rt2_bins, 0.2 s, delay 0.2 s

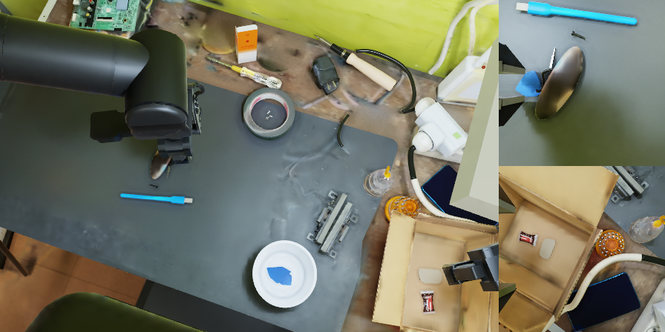R 312 -323 179, 0 1 -100, 61 -79 0, 69. L 358 191 41, 0 0 -100, 91 43 0, 22. Camera 157 -23 873, 25 10 -96, 36 -93 0

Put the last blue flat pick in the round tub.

0 128 128 128 128 128 128 87 127 128 121 128 128 118 160
